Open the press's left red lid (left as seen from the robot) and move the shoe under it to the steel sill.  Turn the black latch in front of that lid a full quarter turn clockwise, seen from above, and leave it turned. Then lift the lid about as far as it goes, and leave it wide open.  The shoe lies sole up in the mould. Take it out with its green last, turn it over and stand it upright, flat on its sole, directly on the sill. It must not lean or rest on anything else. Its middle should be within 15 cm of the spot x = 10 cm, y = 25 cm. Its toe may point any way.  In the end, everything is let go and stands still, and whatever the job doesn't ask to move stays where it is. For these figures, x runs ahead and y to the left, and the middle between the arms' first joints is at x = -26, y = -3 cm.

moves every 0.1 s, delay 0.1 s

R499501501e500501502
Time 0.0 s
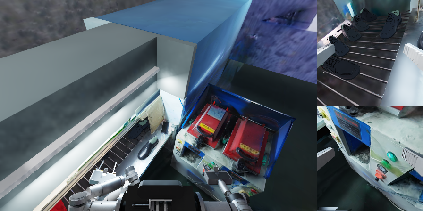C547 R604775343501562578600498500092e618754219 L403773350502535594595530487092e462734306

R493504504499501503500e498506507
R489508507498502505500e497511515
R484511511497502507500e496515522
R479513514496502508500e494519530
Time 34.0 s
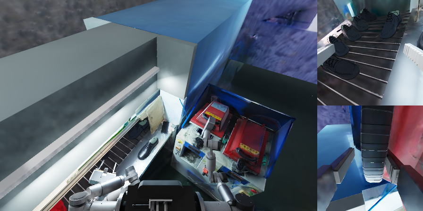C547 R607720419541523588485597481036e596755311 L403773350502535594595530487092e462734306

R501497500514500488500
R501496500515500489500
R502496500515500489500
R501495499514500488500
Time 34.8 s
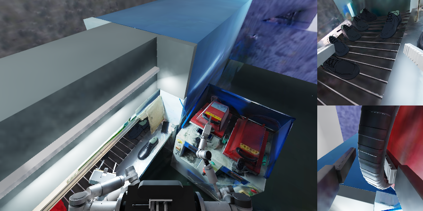C547 R608718419541476588515597520027e606765294 L403773350502535594595530487092e462734306

R501494500500500500475
R501492500500500501475
R501491500500500501475
R501491501
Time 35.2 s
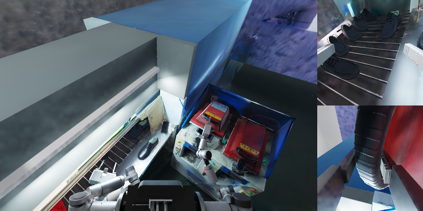C547 R608718419541478588514597518027e606765294 L403773350502535594595530487092e462734306

R501490501
R502488501500500500490
R503487502499500501490
R503487502
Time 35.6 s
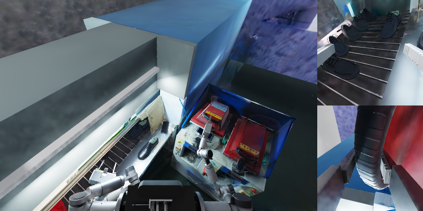C547 R609715420542481589513598515027e606764296 L403773350502535594595530487092e462734306

R503486503500500501490
R503486503
R504484504499500501490
R503478504
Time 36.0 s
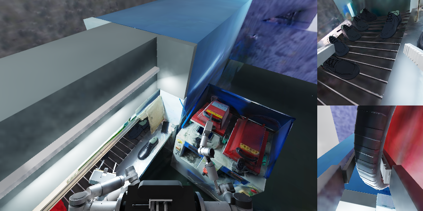C547 R610713422542483589511598513027e606763299 L403773350502535594595530487092e462734306

R504482505499500501490e497494512
R505483505499500502490
R503487503
R503487503500500501490
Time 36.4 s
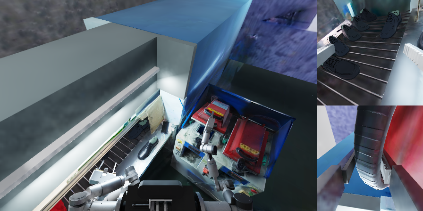C547 R611708424542487590509599510027e605760304 L403773350502535594595530487092e462734306

R505484505499500501490
R504487504
R503487504499500501490
R504485505
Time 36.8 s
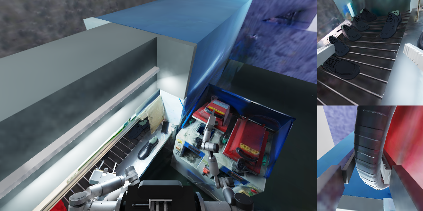C547 R613704426543490590507599508027e605757308 L403773350502535594595530487092e462734306

R504487504500500501490
R504488504499500501490
R505485505499500501490
R503488504
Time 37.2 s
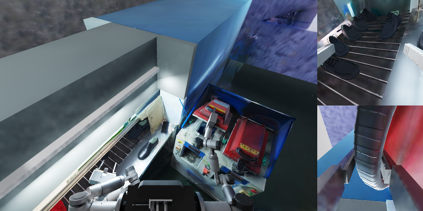C547 R614700428543493590505600505027e605754312 L403773350502535594595530487092e462734306

R503488504499500501490
R505482506500500501490
R504487504
R504489504500500501490
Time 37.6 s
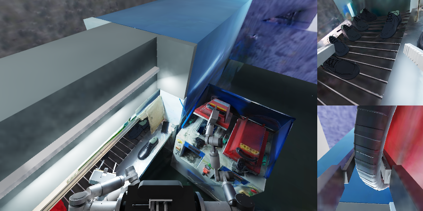C547 R616697430543496590503600503027e605750317 L403773350502535594595530487092e462734306

R505486506498500502490
R504488504
R504489504
R505484506500500501490
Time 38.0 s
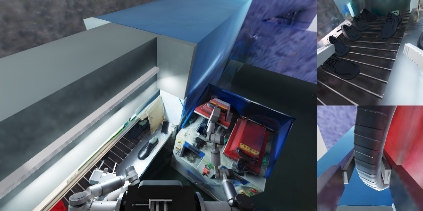C547 R617694431543500590501600500027e605747320 L403773350502535594595530487092e462734306

R504488504e493493508
R504488505499500501490e491493507
R505487507499500501490
R504489504
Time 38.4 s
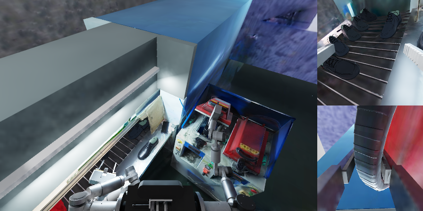C547 R619690434543503590498600497027e603743324 L403773350502535594595530487092e462734306

R504489504500500501490
R506487507498500502490
R504489505
R504489505500500501490e491492506
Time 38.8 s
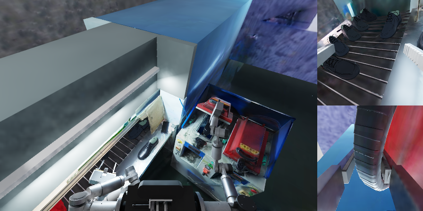C547 R621687436543507590496600494027e602739328 L403773350502535594595530487092e462734306

R506488506499500501490e490489508
R503490504
R504490505499500501490
R506488507499500502490
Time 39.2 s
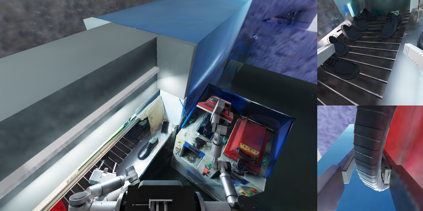C547 R623684439543510590495600492027e600735330 L403773350502535594595530487092e462734306

R504489505
R504490505499500501490e492490506
R506488507498500501490e490486508
R504490505
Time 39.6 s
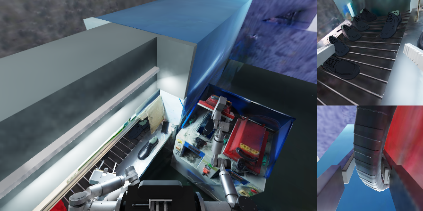C547 R625681441543513589492599489027e598730333 L403773350502535594595530487092e462734306

R504492505500500501490
R505491506
R504491505499499501490
R503492503e493491504
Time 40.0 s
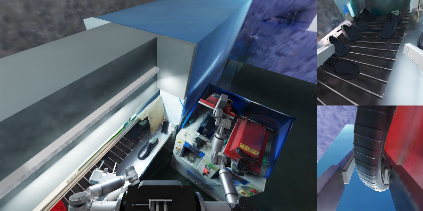C547 R626679443542515589491599487027e597726335 L403773350502535594595530487092e462734306

R501495501501500500532e491498501
R499498499501500499532
R500499499501500499526
R499503499501500500513
